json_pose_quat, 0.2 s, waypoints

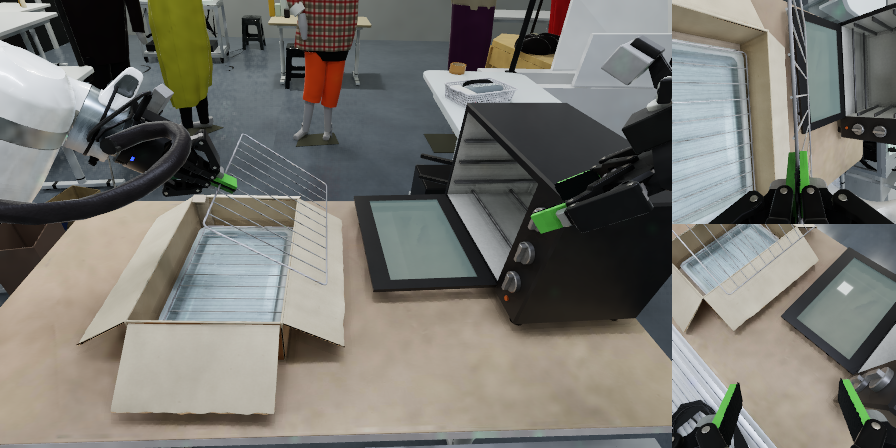R 282 -251 324, 46 48 -74, 72 -69 0, 87. L 466 173 244, 26 -75 -61, 0 -64 77, 4. Camera -67 24 568, 79 -5 -61, -4 -100 3
{"right": {"position": [0.282, -0.251, 0.324], "rotation": [0.142, -0.859, -0.364, -0.330], "gripper": 0.087}, "left": {"position": [0.466, 0.173, 0.244], "rotation": [0.423, 0.897, 0.054, 0.118], "gripper": 0.004}}

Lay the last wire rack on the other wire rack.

{"right": {"position": [0.283, -0.251, 0.324]}, "left": {"position": [0.448, 0.228, 0.248], "rotation": [0.423, 0.898, 0.046, 0.115], "gripper": 0.000}}
